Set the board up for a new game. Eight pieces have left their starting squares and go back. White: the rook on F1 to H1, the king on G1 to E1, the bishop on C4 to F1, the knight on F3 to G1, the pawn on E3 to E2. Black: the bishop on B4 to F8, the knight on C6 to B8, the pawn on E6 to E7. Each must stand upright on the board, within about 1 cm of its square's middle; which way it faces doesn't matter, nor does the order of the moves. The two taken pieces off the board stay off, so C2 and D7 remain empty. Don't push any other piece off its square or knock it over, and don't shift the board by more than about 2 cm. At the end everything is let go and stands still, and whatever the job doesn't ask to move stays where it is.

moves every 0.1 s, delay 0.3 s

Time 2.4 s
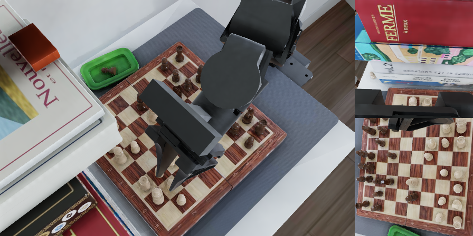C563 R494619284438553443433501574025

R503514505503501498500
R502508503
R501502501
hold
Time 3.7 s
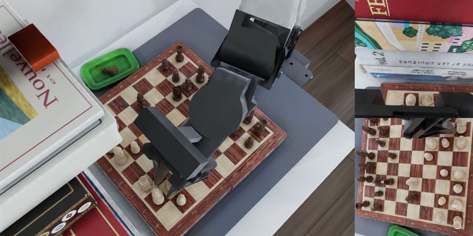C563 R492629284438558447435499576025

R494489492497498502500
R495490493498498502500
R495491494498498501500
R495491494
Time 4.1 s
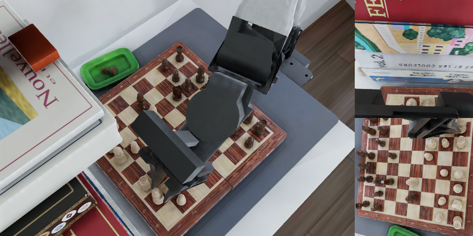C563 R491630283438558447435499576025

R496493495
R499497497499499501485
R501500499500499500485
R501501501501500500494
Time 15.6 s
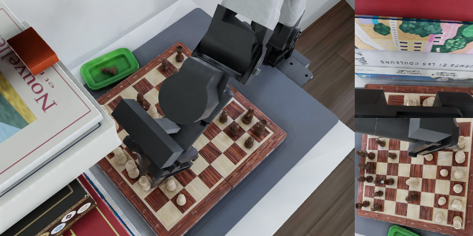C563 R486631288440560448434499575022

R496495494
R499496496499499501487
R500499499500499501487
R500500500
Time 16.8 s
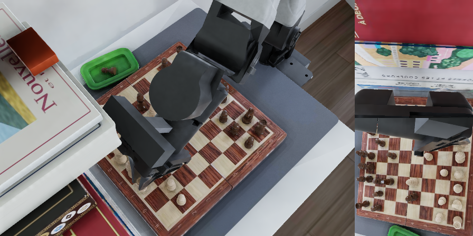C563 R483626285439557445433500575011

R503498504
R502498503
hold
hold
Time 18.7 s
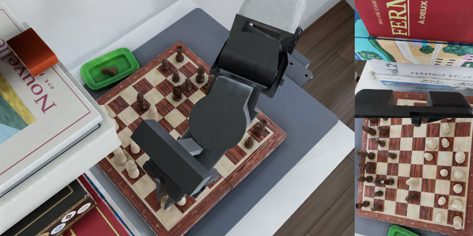C563 R493626278441558444431500573011

R501509492
R500507493
R499506494
R498505495499503500500
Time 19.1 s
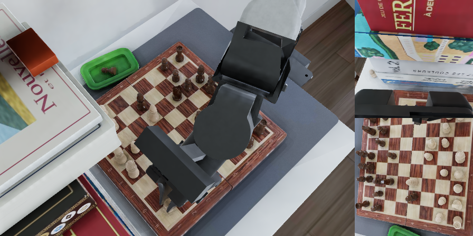C563 R494628277441559446432499573011

R498505496
R498505496
R498504496
R499502496
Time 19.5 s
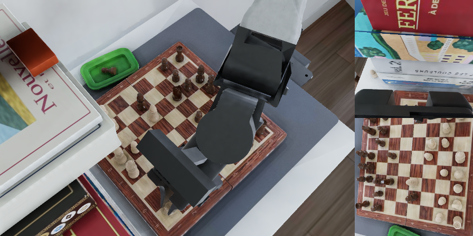C563 R494629277440559446432499574011

R499501497
hold
hold
hold
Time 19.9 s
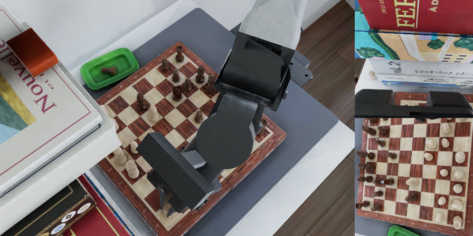C563 R494630276439559446434500575011

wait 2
R501501501500499500513
R501500501500499500513
R505492506500499500510
R509483510
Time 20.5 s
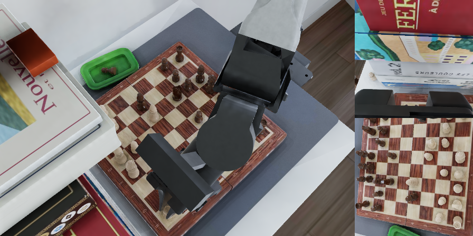C563 R494630275439558447434500575013

R515472525
R518461537
R514473547
R510496550503501499500
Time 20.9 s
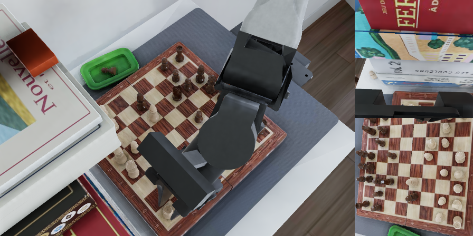C563 R495627277440559446433500575024

R508519548507500497500
R506526543509499496500
R506518530506498497500
R504512521503497499500
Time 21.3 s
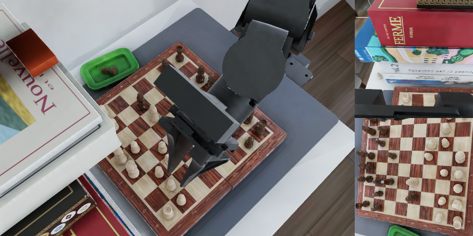C563 R498617288437554444435502576024

R503511515502497500500
R502514515502498500500
R501512512
R499508510
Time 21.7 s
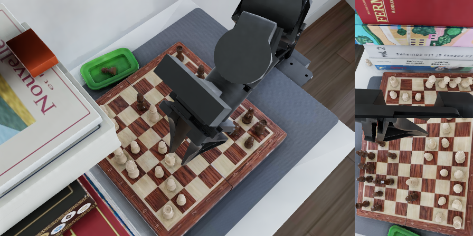C563 R499621295439558447435501576024

R499505508498498501500
R499505507498498501500
R499505507498498501500
R500503505498498501500
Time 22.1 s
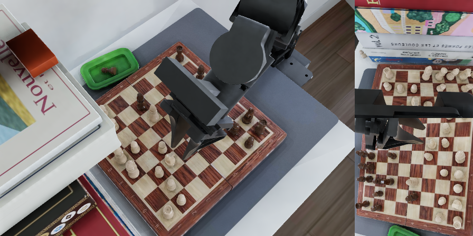C563 R499625299439560448435500576024

R500501504499498502500
R500499502499497502500
R500499502499498502500
R501499502
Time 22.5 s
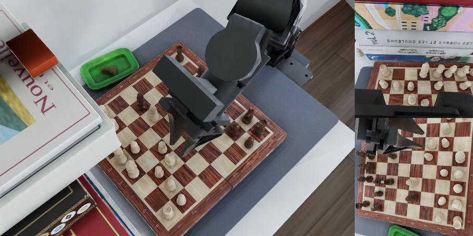C563 R498627300439560448435500576024

R501500502
R501500502
hold
hold
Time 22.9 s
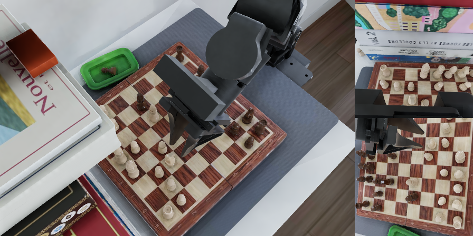C563 R498626300439559447434500576024

hold
hold
R493505494
R487510488
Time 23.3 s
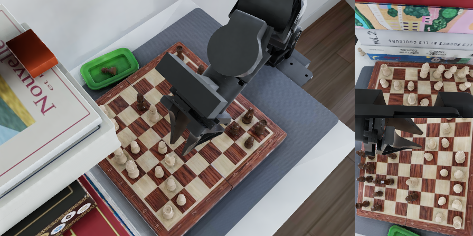C563 R498626301439559447434499575024

R486513487
R489511488
R493501490
R495498492497499501500
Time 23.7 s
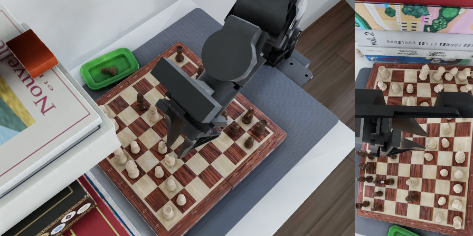C563 R496630299439560448434499575024

R497498495
R498500497
R499502498
R500502499
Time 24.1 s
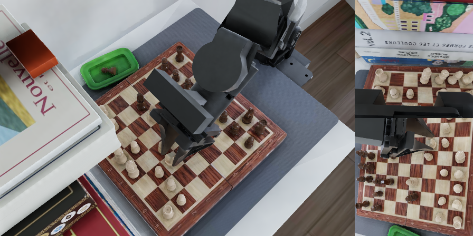C563 R495630297439558446434500575024

R500502499
hold
R500500499501500500484
R500499499500500500484
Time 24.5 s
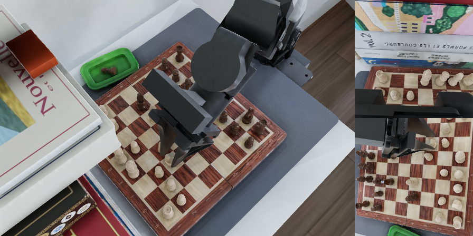C563 R494630297439558446434500575024

R499498499500500500494
R499497499
R499491499
R500484499
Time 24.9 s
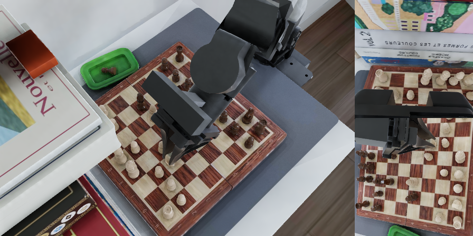C563 R494631297440559446433500575011

R500474500
R500467501
R501474502
R502485503
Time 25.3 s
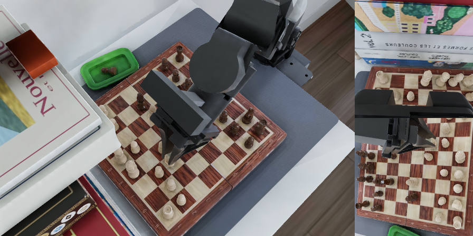C563 R494628296440559446433500575011

R504499506
R505503507503500498500
R503501505
R502499503
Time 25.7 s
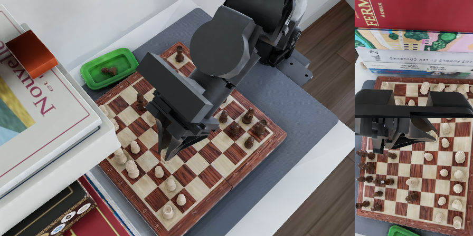C563 R493621296439557445433501575011

R502498502
R501497501
R500497500
hold
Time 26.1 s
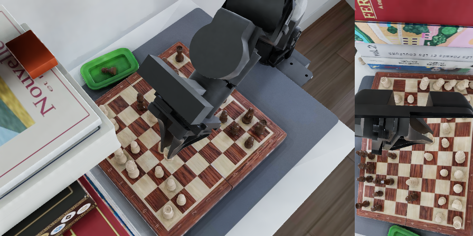C563 R494622297440559446433500575011

hold
hold
R497496491
R494492483
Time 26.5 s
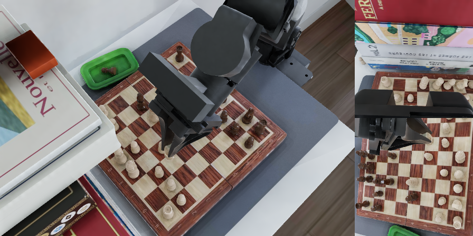C563 R494622297440559446433500575011

R489493470
R488499464
R490504468
R491512477
R492515483498503501500
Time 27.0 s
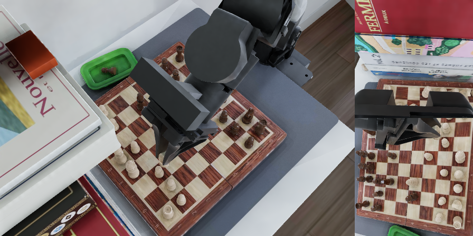C563 R492619291440559445432500574011

R492516485498503502500
R494516487498503502500
R495515489498502501500
R496514493498502501500
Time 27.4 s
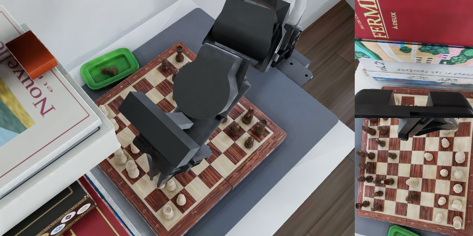C563 R490623285442561446432499573011

R497515496498503500500
R499517499
R500520500
R501522502
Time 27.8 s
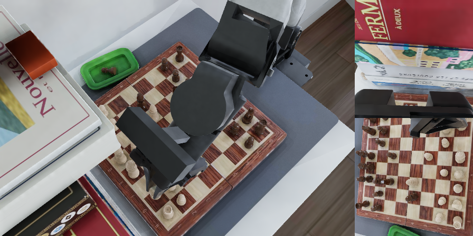C563 R489625281441559445432499573011

R500519502
R500515502
R500511501
R500511502
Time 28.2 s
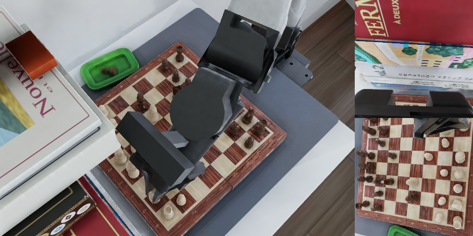C563 R489628281440559445432500573011

R501512502
R501511503
R502507502
hold
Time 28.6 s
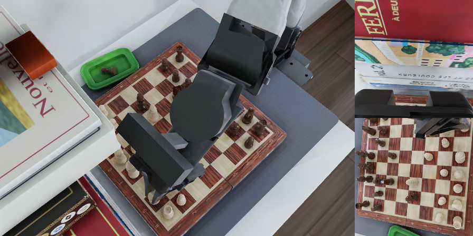C563 R488628281440558445433500574011

hold
hold
hold
hold
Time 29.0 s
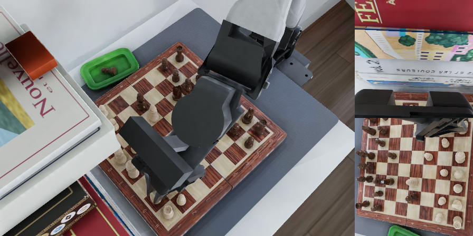C563 R489631281439559446434500575011

R500500500500499500511
R500500500500499500511
R504492505501499500509
R508484509
R512478522501499499500
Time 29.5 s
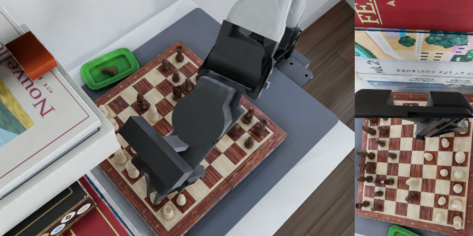C563 R489631281439559446434500575024

R515473532501499499500
R514479533503500498500
R512494538505499496500
R509507540506499495500
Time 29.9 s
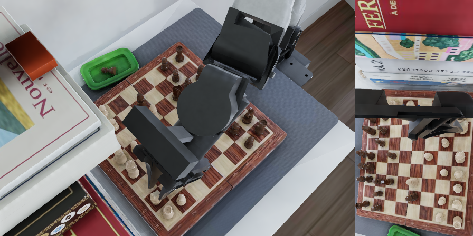C563 R491624285439557445434501575021

R508514542507499495500
R509512535506498496500
R508506522504496497500
R506506516503496498500
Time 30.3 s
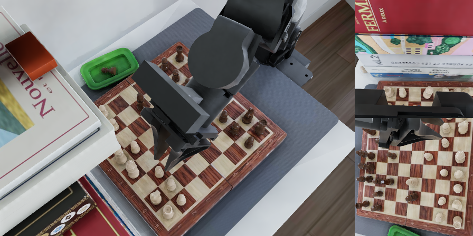C563 R493621294438558447435501576021

R505508514503496498500
R504510514503497498500
R504508512502497498500
R503506510501497499500
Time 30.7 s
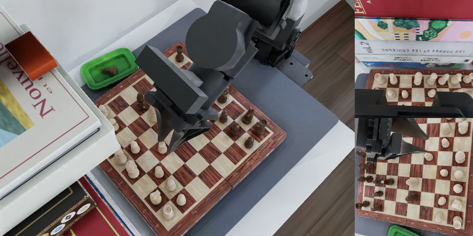C563 R494624301439561448435500576021

R503504509501497499500
R502504508
R501502506
R501501504
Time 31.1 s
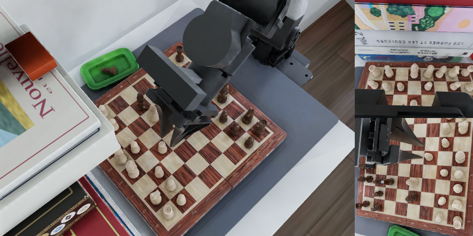C563 R494627304441562449435500576021

R501499502
R501497501
R500496501
R500496501
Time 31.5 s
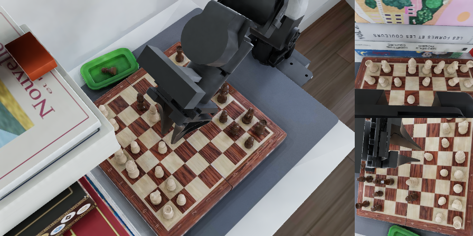C563 R495628306441564450435500576021

R500497501
hold
hold
hold
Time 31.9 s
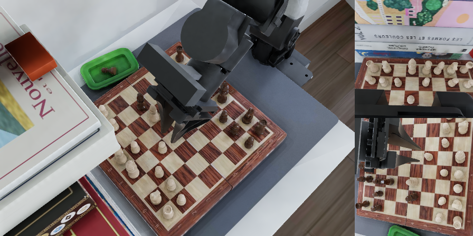C563 R494627306442562448434500575021

hold
R495505496
R491508492
R489510489
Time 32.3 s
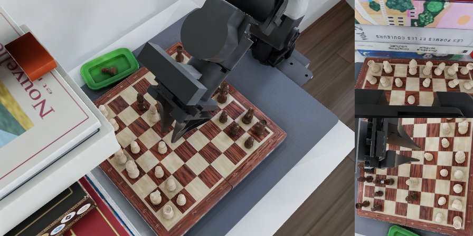C563 R495627306442562448433500574021

R489508489
R489503488498500502500
R490499490497500503500
R492498492497500503500
R494497494498500502500
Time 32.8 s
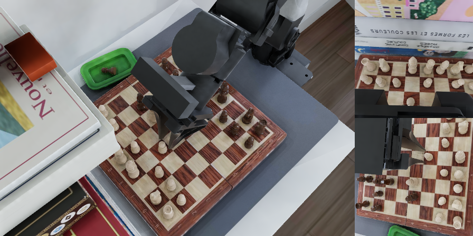C563 R493632305443565450433500575021

R495498495
R497499496
R497499496
R497498497
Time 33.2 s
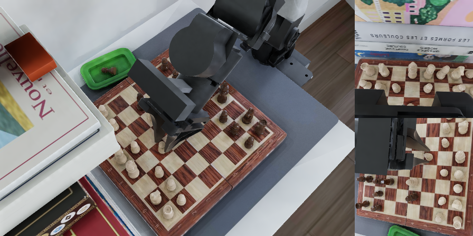C563 R492632304443564448433500574021

R497497497
R498496497498500501486
R498496498499500501486
R499497498
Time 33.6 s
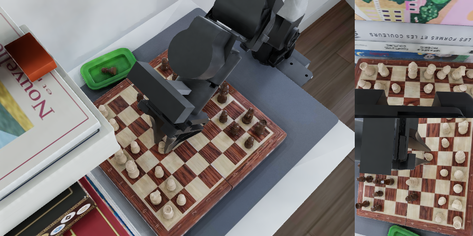C563 R491632303443564449433500574021

R499497499
R499490499
R499482499
R500484500
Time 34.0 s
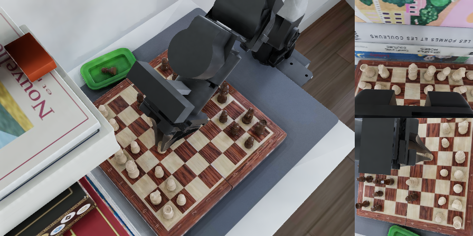C563 R491632303442563448433500574009

R502490502
R504499505
R505503506502501498500
R505502505
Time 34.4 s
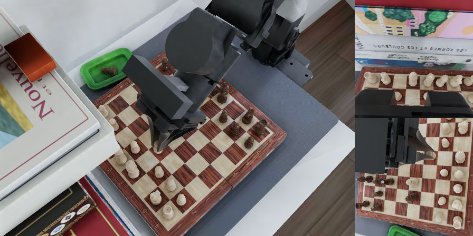C563 R490627301441561447433500574009

R504502505
R504502504
R503502503
R502502502
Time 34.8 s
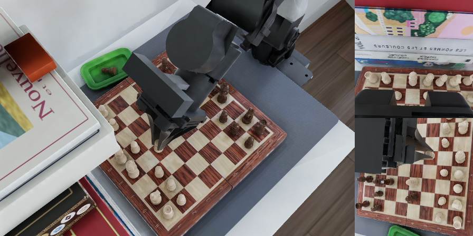C563 R490627302442562447433500574009

R501502502
R500502501
hold
hold
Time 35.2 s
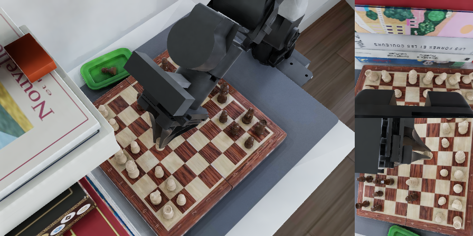C563 R491627303442562448433500574009

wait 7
R496501497
R491501493
R487503489
R484501486
R482494484498499502500
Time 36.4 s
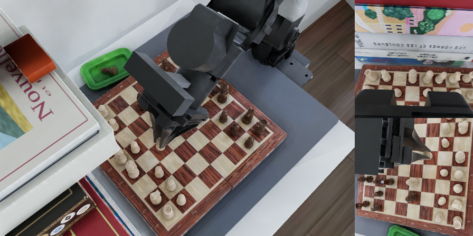C563 R491628303442563448434500575009

R482488483496499504500
R485489484496498503500
R488493486497498503500
R489495488497498503500
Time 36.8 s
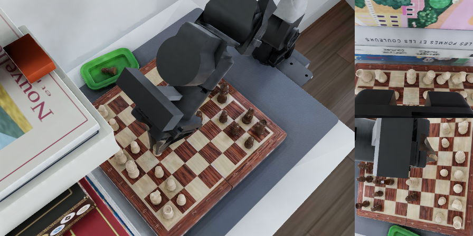C563 R489632302443566451434500575009

R490497489497498503500
R492498491498498502500
R493498493
R495498494
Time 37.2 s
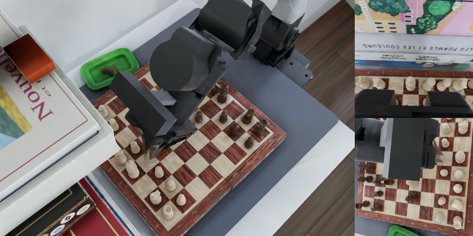C563 R486632299442564450435500576009

R496498495
R497498495
R497498495
R497498496
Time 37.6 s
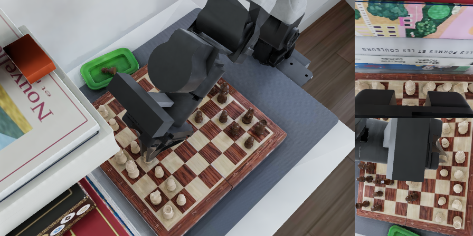C563 R485632299441563449435500576009

R498498497
R499498498
R500498498
R500498499
